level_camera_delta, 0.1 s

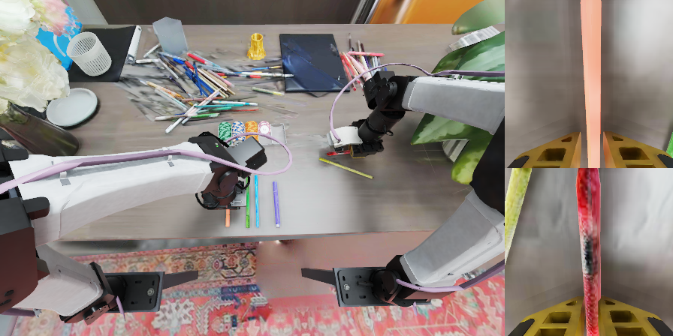R 311 540 307, 1 100 0, -9 0 100, 8. L -61 539 146, -1 100 -1, 100 1 3, 15. Camera 553, 1 91 42, 100 -1 0

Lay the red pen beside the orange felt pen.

R500475500500499500492 L502486502501500500499
